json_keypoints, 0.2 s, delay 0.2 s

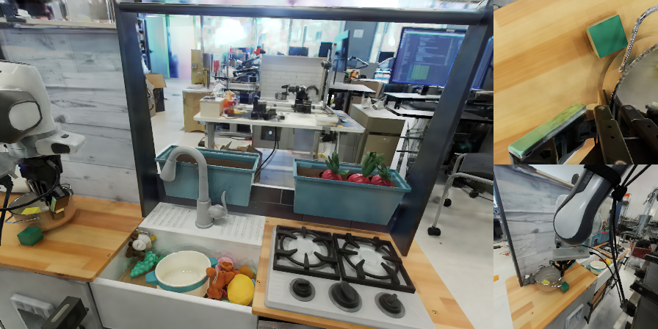R 620 212 42, 0 3 -100, 34 94 3, 5. Camera 234 -314 417, 90 15 -42, 19 -98 5
{"arm": {"points": [619.1, 208.8, 161.7, 615.2, 200.1, 41.4, 623.9, 224.0, 42.1]}}

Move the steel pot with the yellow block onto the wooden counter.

{"arm": {"points": [618.9, 207.8, 158.7, 615.7, 199.9, 38.5, 623.5, 221.4, 39.1]}}
